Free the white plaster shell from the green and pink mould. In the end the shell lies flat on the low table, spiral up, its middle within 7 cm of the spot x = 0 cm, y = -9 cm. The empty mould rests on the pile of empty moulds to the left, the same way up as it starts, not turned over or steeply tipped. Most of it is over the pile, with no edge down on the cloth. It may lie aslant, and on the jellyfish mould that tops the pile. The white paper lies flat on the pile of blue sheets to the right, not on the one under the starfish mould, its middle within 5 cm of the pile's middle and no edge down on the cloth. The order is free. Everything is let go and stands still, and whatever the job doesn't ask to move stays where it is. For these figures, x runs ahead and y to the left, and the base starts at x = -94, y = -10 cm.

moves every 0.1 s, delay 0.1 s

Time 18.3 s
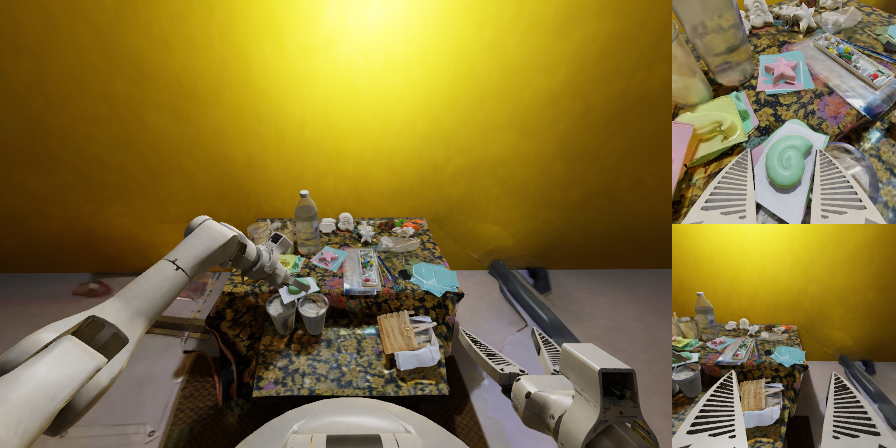C533 R576614328502535594600499498119e552566167 L471664409533582546581500441080e413576295 E500533

L500501499500500500490
L500501499500500500490
L500501500500500500490
L500501500500500500495
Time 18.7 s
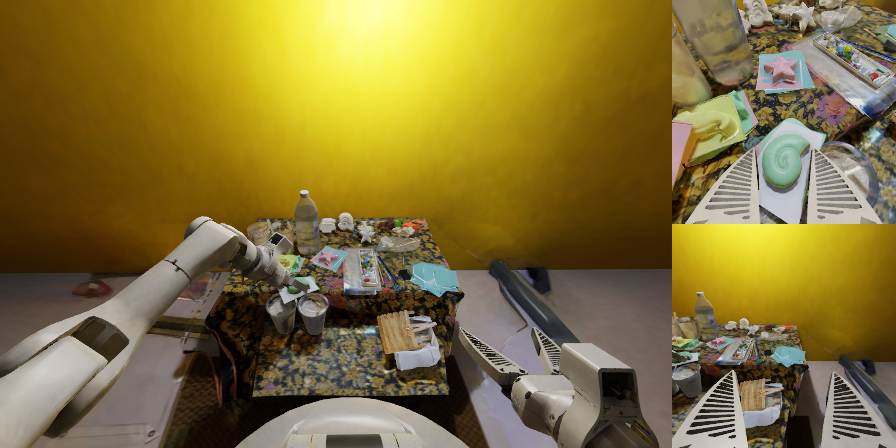C533 R576614328502535594600499498119e552566167 L471664409533582546581500441069e413576295 E500533

L500500500500500500495
L500500500500500500495
L500500500500500500505
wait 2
L505499500
L511497500
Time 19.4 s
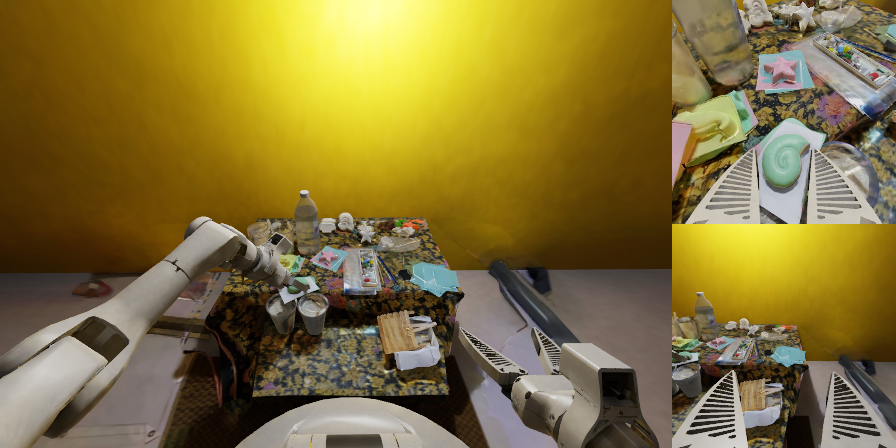C533 R576614328502535594600499498119e552566167 L471664409533582546581500441069e414576295 E500533

L515496499
L515495499
L509490500
L504485501
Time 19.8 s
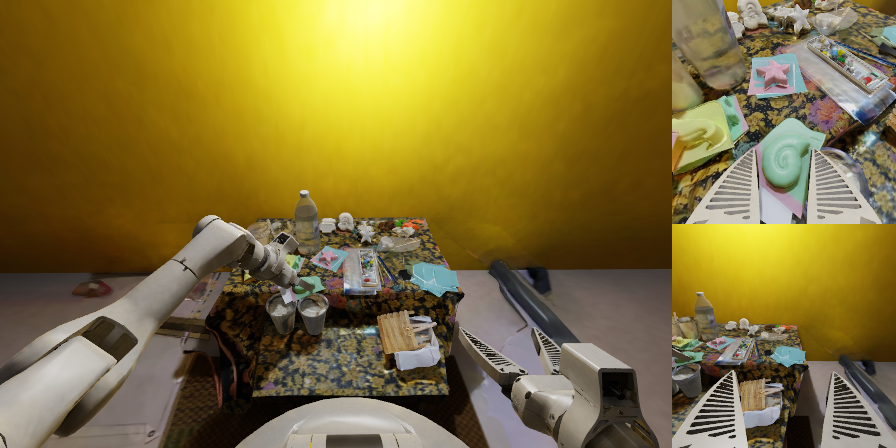C533 R576614328502535594600499498119e552566167 L475664409533583546581500441069e415577296 E500533

L501482501
L501482501
L500469501
L499455501
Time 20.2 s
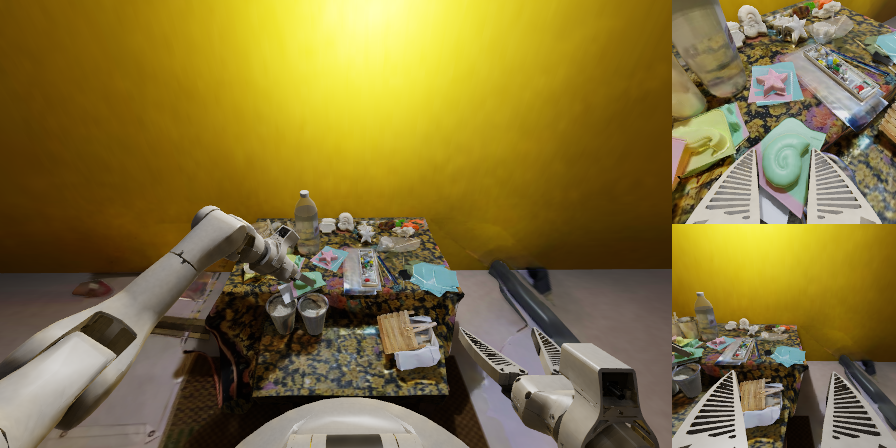C533 R576614328502535594600499498119e552566167 L476657408533583546581500441069e415576297 E500533

L488460510500496500500e494483508
L478473517500491500500e498487507
L480486514500492500500
L482495514500492500500
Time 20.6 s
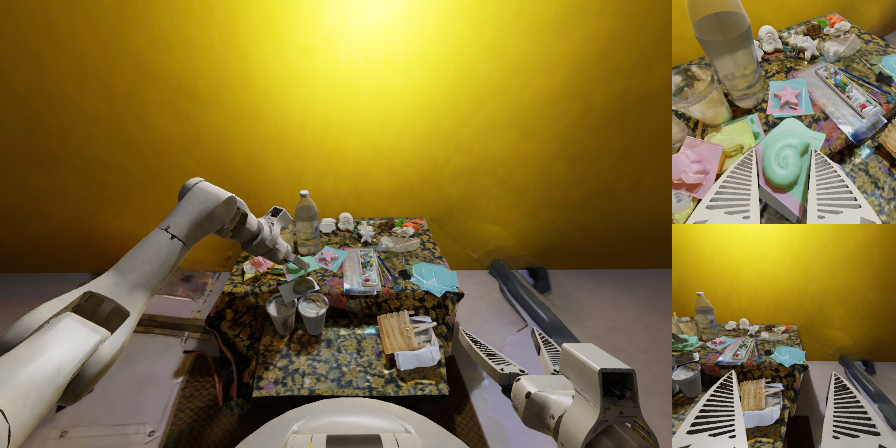C533 R576614328502535594600499498119e552566167 L471645413530582548585501447069e414571299 E500533

L477500518500490500500
L476500518500490500500
L477500517500490499500
L477500517500490499500
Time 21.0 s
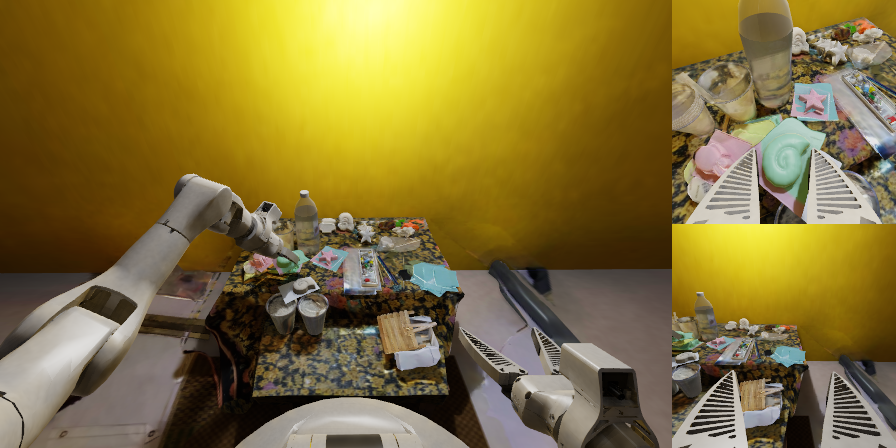C533 R576614328502535594600499498119e552566167 L462645419523582552591500459069e415571301 E500533

L480501516500491500500e502492507
L486499513500493500500e500490506
L486499512501495500500
L489501510501496500500
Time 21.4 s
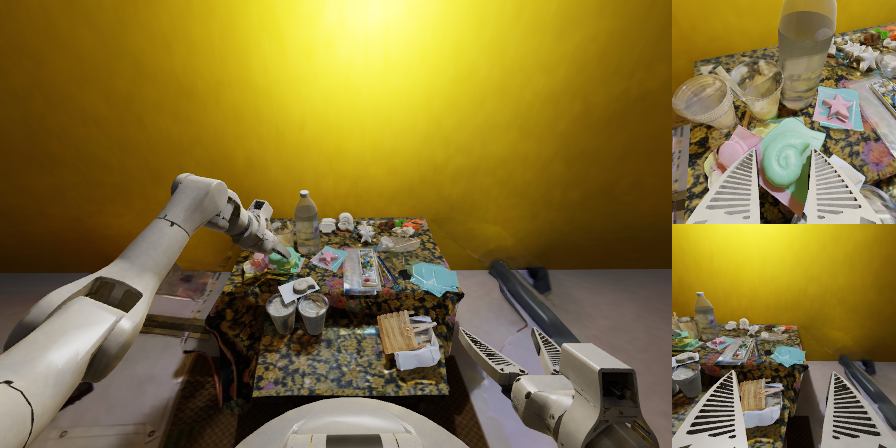C533 R576614328502535594600499498119e552566167 L454646424517583554595500469069e417569303 E500533

L492502507500496500500
L494501507
L496500506501498499500
L497500505
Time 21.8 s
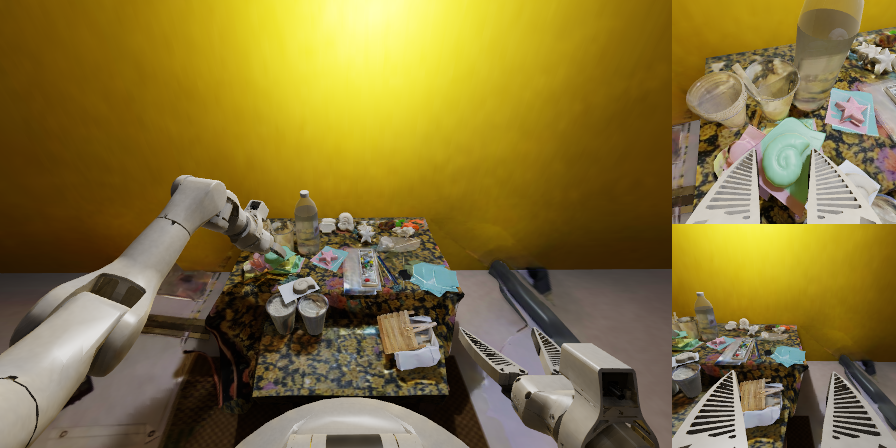C533 R576614328502535594600499498119e552566167 L450647427514582555597500474068e418569303 E500533

L497501504500498500500e498494502
L497503503e498492503
L493499505501498500500
L494499504
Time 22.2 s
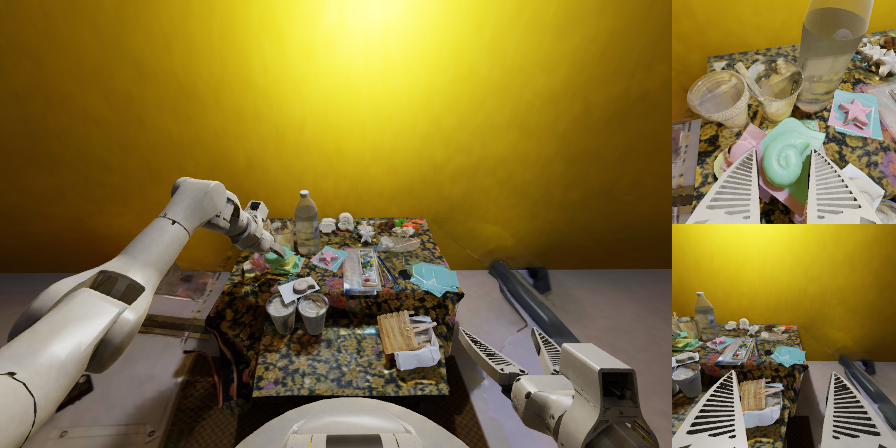C533 R576614328502535594600499498119e552566167 L450648428514582555597500476068e417568304 E500533

L498499502
hold
hold
hold
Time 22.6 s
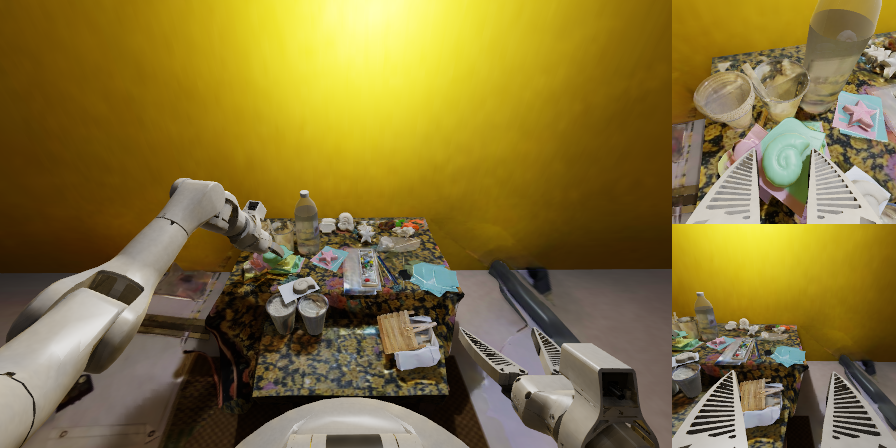C533 R576614328502535594600499498119e552566167 L448648429513582556597500477068e417567304 E500533

hold
hold
hold
hold
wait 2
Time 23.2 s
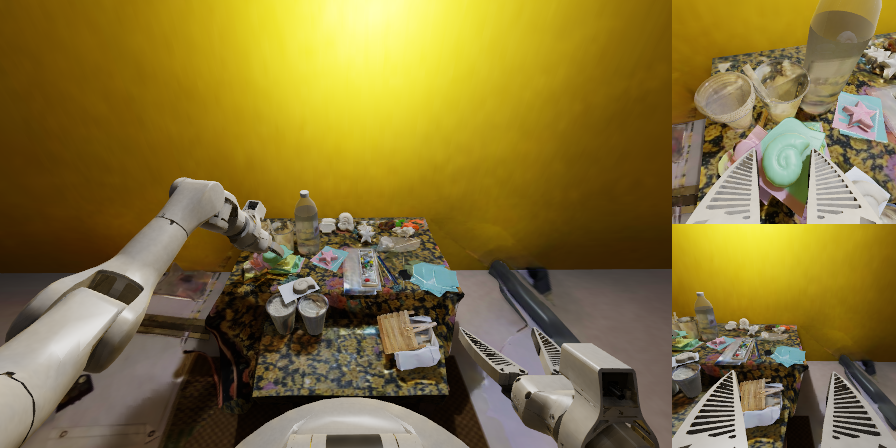C533 R576614328502535594600499498119e552566167 L448648429513582556597500477068e417567304 E500533

hold
L501503500
L501505500
L501507500
L500506499
L500507498
